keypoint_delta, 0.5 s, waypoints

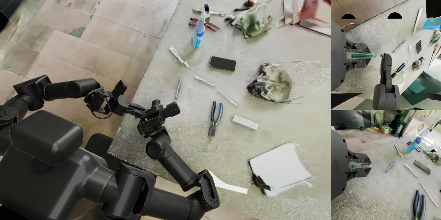R -37 979 295, 7 79 61, 47 51 -72, 18. L -118 986 258, 67 74 -3, 42 -41 -81, 19. Camera 1051, 0 96 26, 100 0 0

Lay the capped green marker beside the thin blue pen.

R500500500508509487491490513 L502497500493506517509490486
